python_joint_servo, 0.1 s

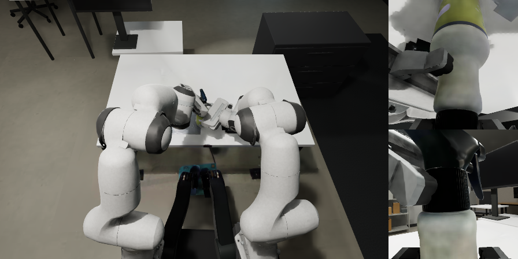R joints 8 37 -4 -117 126 102 -112, 636 -57 150, 55 84 3, 84 -55 -2, 43. L joints -12 27 -11 -109 -86 150 -17, 634 -47 203, 33 -73 -60, 90 43 -3, 33. Camera -161 41 1122, 56 -3 -83, -5 -100 1
right.servo_j([0.131, 0.654, -0.069, -2.050, 2.205, 1.773, -1.958])
right.gripper.move(0.043)
left.servo_j([-0.209, 0.479, -0.195, -1.899, -1.507, 2.621, -0.302])
left.gripper.move(0.033)

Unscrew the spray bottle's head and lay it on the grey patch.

right.servo_j([0.154, 0.601, -0.056, -2.122, 2.282, 1.832, -2.017])
right.gripper.move(0.000)
left.servo_j([-0.245, 0.431, -0.222, -1.953, -1.737, 2.822, -0.229])
left.gripper.move(0.000)
